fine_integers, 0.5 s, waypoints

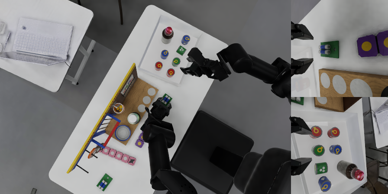R 462 -334 139, 58 -7 -82, -11 -99 0, 54. L 460 -110 83, -8 -56 -82, 99 -15 0, 44. Camera 523 4 1151, 4 -8 -100, -88 -48 0
46188,-33450,13943,29543,-1629,9426,5439,46023,-10979,8306,20296,17407,-6326,4438

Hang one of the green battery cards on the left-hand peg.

46182,-33465,13950,29543,-1620,9422,5396,45682,-13607,2222,20113,17493,-6454,4413
